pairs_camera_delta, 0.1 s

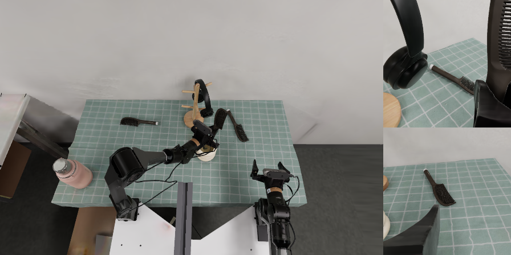R 321 154 927, 6 -67 74, 100 9 0, 100. L 103 9 996, 65 -45 61, 74 56 -37, 19. Camera 1099, 1 -47 -88

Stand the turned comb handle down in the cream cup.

R: position x=+0 y=+0 z=+0 | L: position x=-4 y=+19 z=+20 rotation rx=+0.0 ry=-0.3 rz=+0.5 grip=-12
